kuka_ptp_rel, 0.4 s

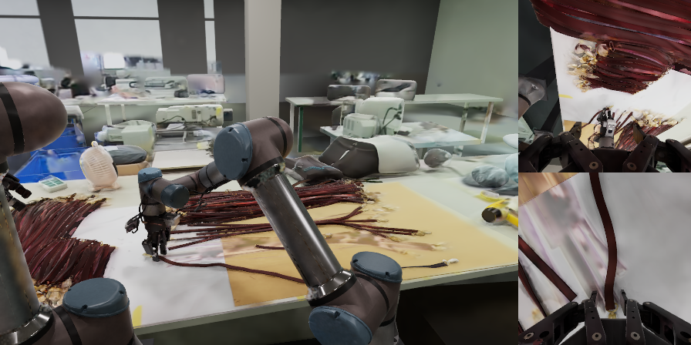R joints 131 -48 81 -122 -90 -21, 452 255 20, 0 1 -100, -88 47 0, 41. L joints 130 -86 95 -80 -125 122, 350 580 301, 17 -62 -77, 97 26 0, 87. Camera -604 70 705, 93 -15 -34, -16 -99 0

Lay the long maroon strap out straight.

R: PTP_REL {A1 -0.06, A2 -0.12, A3 0.08, A4 0.03, A5 0.02, A6 -0.03}
R: GRIP(1.7)
